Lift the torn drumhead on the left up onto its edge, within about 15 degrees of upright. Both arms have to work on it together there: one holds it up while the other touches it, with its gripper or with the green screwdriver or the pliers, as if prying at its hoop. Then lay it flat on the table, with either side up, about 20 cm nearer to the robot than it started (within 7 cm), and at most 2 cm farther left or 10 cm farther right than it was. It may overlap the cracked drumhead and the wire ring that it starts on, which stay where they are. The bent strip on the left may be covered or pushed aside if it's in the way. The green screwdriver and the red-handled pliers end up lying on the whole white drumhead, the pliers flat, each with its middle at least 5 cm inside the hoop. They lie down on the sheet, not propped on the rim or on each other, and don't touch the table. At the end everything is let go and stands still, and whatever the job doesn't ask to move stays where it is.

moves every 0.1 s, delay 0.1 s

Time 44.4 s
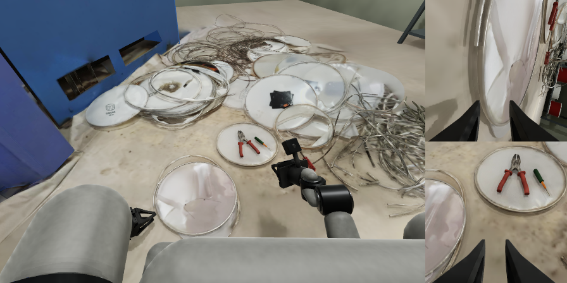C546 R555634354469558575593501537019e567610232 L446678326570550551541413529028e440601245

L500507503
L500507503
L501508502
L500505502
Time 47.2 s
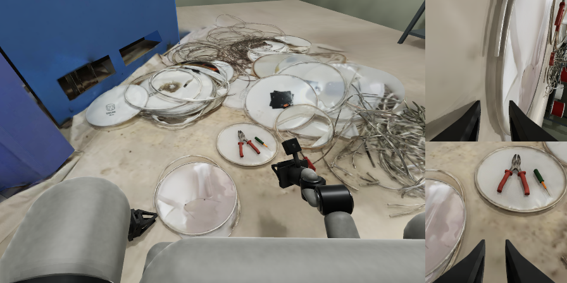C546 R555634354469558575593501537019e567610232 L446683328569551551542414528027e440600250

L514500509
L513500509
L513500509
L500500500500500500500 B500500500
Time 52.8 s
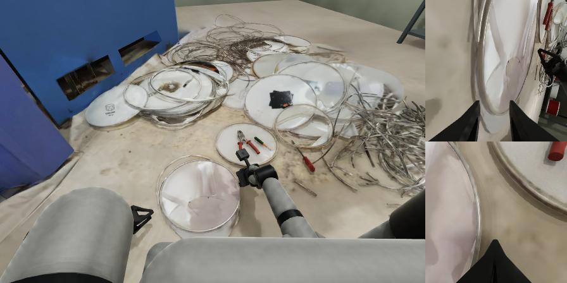C546 R531680375473581552590501544000e555604272 L445672326570550551540413529028e435598243

R502500503 L501500502
R502500503 L500500502
R502500502
R502500502
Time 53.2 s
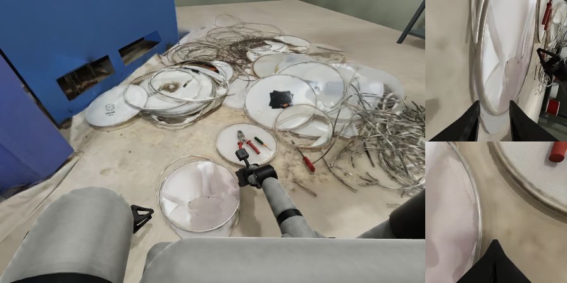C546 R531680375474581552590501544000e555604273 L445672327570549551540413529028e435598243

hold
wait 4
R500504500 L500503501
R500506500 L499505501
R499509499 L497508503
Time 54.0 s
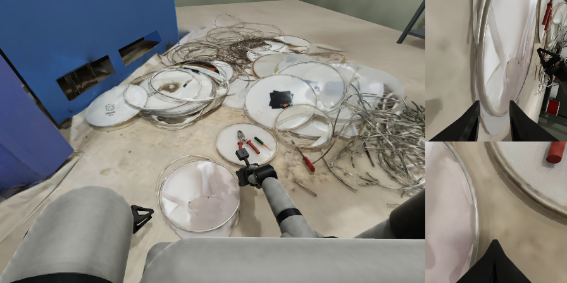C546 R531681376474581552590500544000e555604273 L445673327570549551540413529028e435598244

R498510499 L496510505
R494508498 L495510506
R491504496 L495510507
R489501496 L496509505
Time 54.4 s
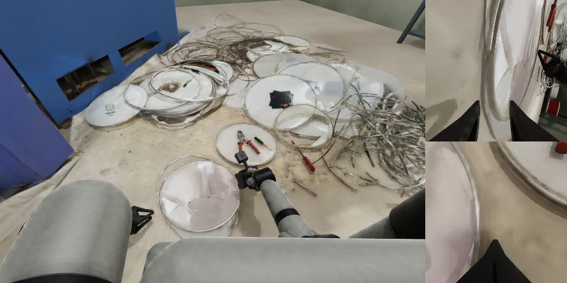C546 R531684375475581552590500544000e554603274 L443678328571549551540413529028e434597248

R489501494 L498507505
R488502493 L500504504
R489501494 L503503503
R489501494 L503503502
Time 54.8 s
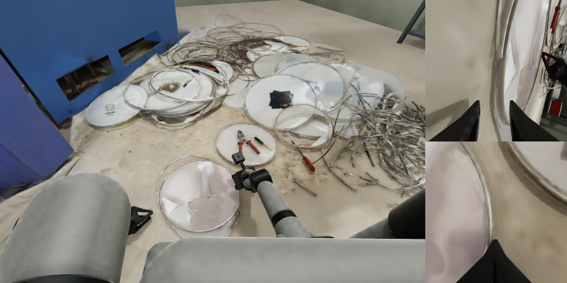C546 R528684374475581553590500544000e552604273 L442680329570550551540413529028e434596252

R489501494 L503504501
R491501494 L502502502
R492501494 L503502502
R491502494 L503502502
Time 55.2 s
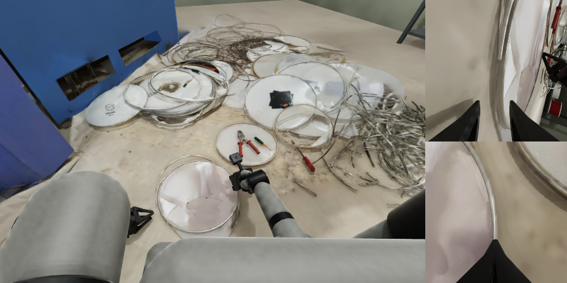C546 R525684373475581553590500544000e551604272 L442681330570550551540413529028e434596253

R491502495 L503503501
R491502495 L502503501
R493502494 L502503502
R494502494 L503502502
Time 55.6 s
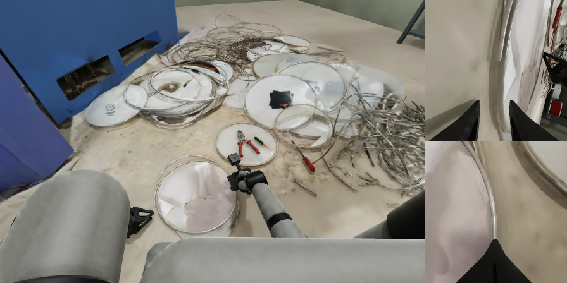C546 R523684372475581553590499543000e550604272 L442682330570550551540413529028e435596254

R495502495 L503502502
R496502497 L503501501
R496502497 L502501501
R497502497 L502501501
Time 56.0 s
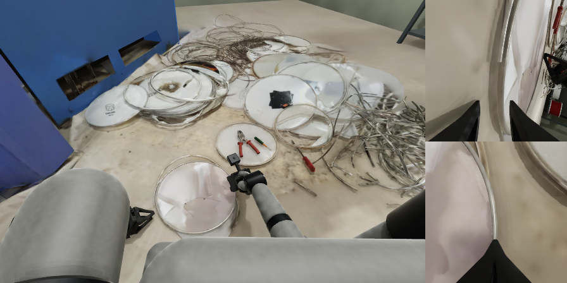C546 R523684372475581553590499543000e550604271 L443682330570550551540413529028e435596255

R497502497 L502500501
R498502497
R498502498
R499502499
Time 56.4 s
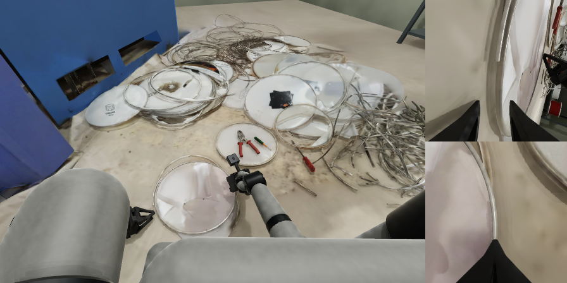C546 R522684371475581553590500544000e550605271 L443682330570549551540413529028e435596255

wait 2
L502501500
L503501501
L505501504
L506502504
L506502505
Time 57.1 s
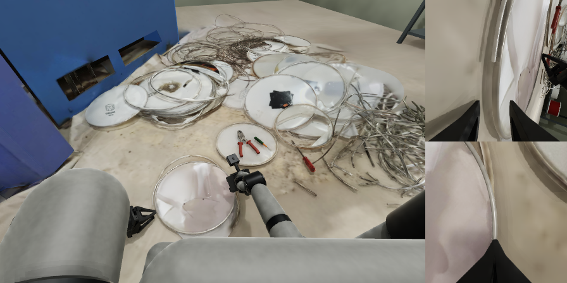C546 R522684371475581553590500544000e550605271 L444683331571549551540413528028e436596255

L506500506
L504499505
L503500504
L504501504
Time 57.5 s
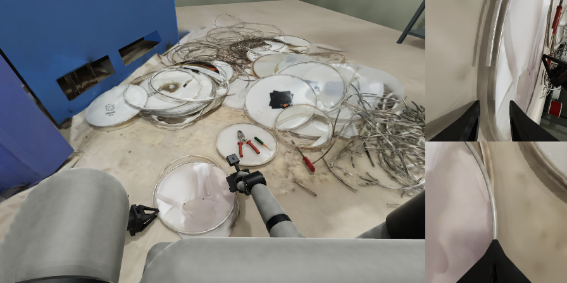C546 R522684371475581553590500544000e550605271 L447683332570549551540413528028e437597256

L504500505
L505500505
L504500503
L503499503
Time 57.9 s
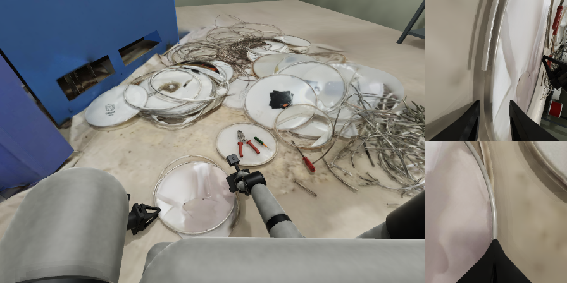C546 R522684371475581553590500544000e550605271 L448683334570549551540413528028e437597256

L502500502
hold
hold
hold
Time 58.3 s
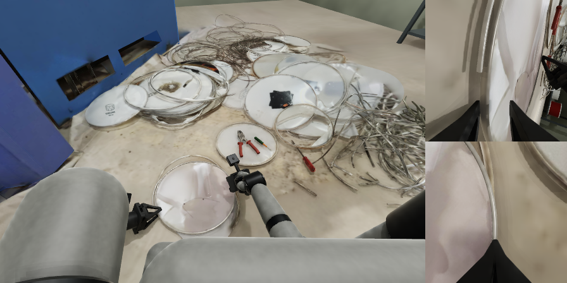C546 R522684371475581553590500544000e550605271 L449683334570549552540413528028e438598256

hold
hold
hold
hold
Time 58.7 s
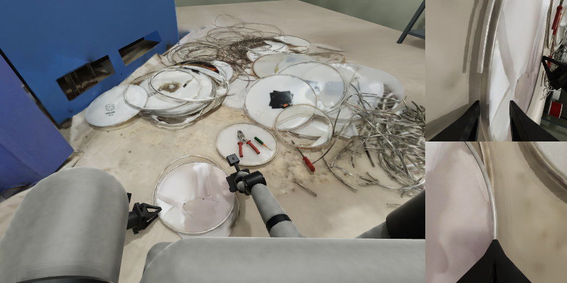C546 R522684371475581553590500544000e550605271 L449683334570549551540413528028e438598256

hold
L501500501
L502500502
L503500503
L505501504
L505500504
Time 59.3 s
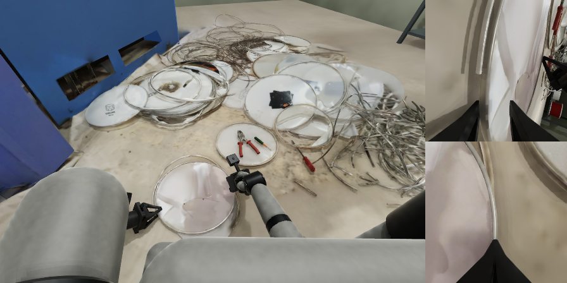C546 R522684371475581553590500544000e550605271 L449683335570550551541413529028e438598256

L505500503
L504501501499500500471
L505500502500500500471
R504499501 L504499503500501500483
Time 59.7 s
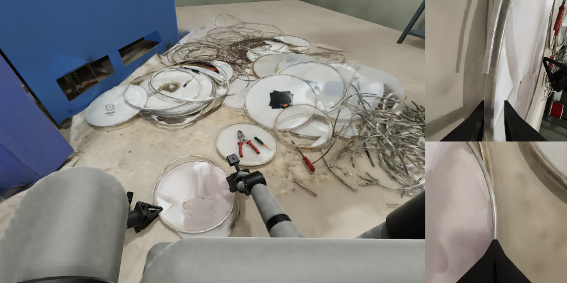C546 R522684371475581553590500544000e550605271 L450683335570551551541414530018e438598257

R507498503 L504500502500500499483
R514490504 L504497501501500498483
R520482505 L504494500
R525470502 L501485500502500497490
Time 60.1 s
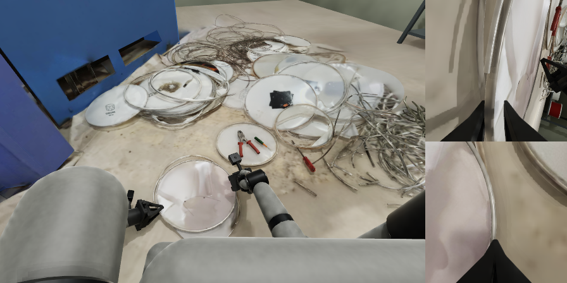C546 R525682372474581552590500543000e552605270 L451681337571549551540413528017e439598256

R524465495501500501500 L499481497502500496490
R524462487504501502500 L497478496503500497490
R525464480505501502500 L498477496503500497486
R524466473507501503500 L500478497502500496487
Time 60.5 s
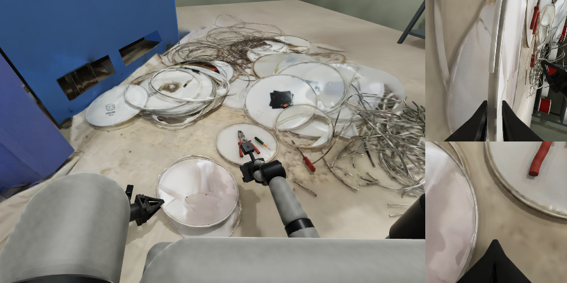C546 R535665371474578557591500542000e559608262 L453671338574541553534409523013e438599252

R524465472508501504500 L501479498502500496488
R525465472509502504500 L501477499502500497490
R525465473509502504500 L501476499502500497490
R521465474509502505500 L501476499502500497490
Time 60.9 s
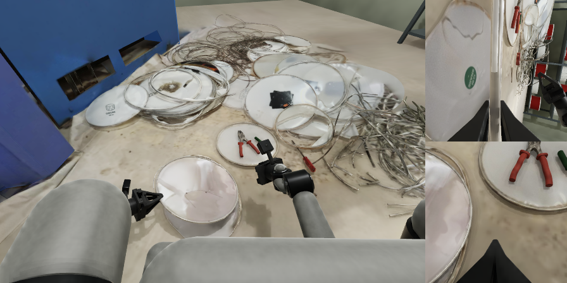C546 R543650363472569566592500540000e565610247 L454661339576535555529406520011e438599248

R520465476509501504500 L501476499
R513474482506500503500e509498474 L502481500
R509484487504500502500e509498483 L502486500
R504492493 L501494499
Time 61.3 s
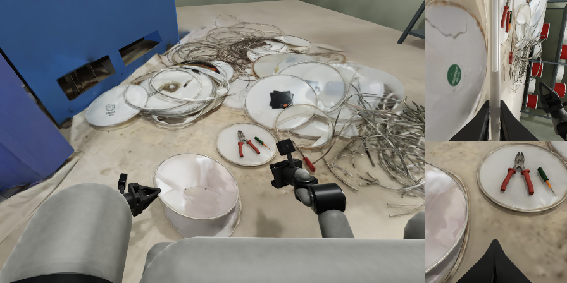C546 R551636354469559575593501538000e568610233 L454651339577534555528406519010e439600245

R503497497 Le497499496
Le496499497
hold
L498501500
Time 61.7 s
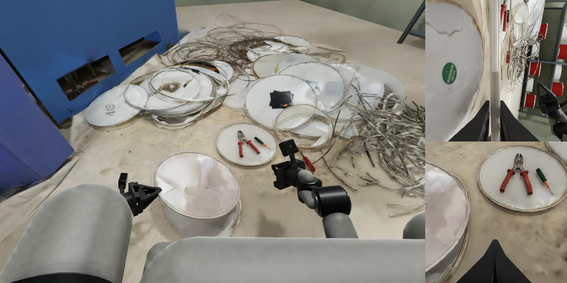C546 R552635353469558575593501537000e569610232 L455650338577533555526405519010e439600245

hold
hold
hold
hold
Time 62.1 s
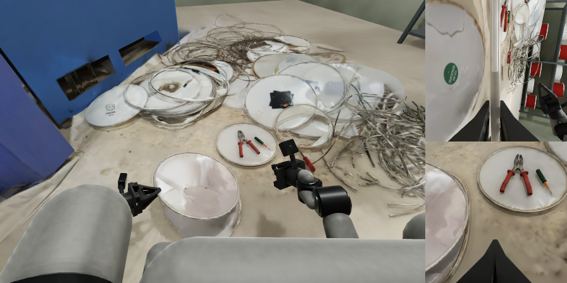C546 R552634353469558575593501537000e569610231 L454650338577533555527406519010e439600244

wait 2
B495498501
B491496501
B486495502
B483493502
B482493502
B482493503
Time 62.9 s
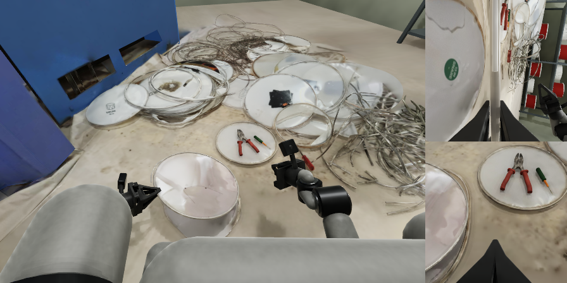C546 R552634353469558576593501537000e569610231 L454650338577533555527406519010e439600244

B482493503
B482492503
B482492502
B482492502
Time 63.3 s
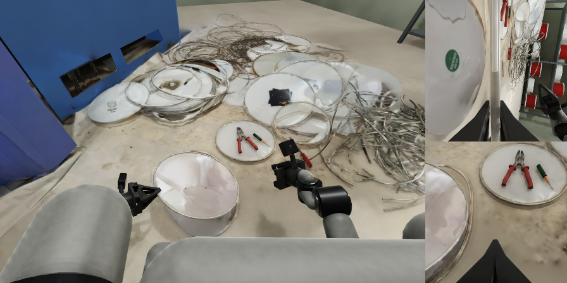C546 R552634353469558576593501537000e569610231 L454650338577533555527406519010e439600244

B482492503
B482492503
B483492503
B483492502
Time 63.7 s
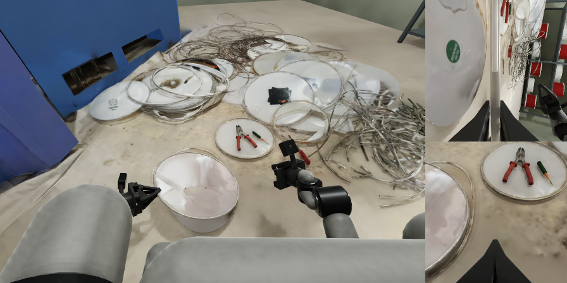C546 R552634353469558576593501537000e569610231 L454650338577533555527406519010e439600244

B483492502
B482492503
B482492503
B482492503
